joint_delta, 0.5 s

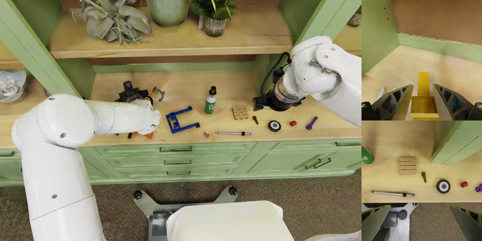R joints 21 -27 -11 -107 174 49 -87, 451 -280 224, 28 -13 -95, 0 -99 13, 87. L joints -18 -73 64 -85 -156 -31 43, 658 270 94, 78 38 -49, 41 -91 -5, 27. Camera 85 53 809, 50 -2 -87, -5 -100 0

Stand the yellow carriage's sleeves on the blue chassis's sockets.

L539495496565498525478499
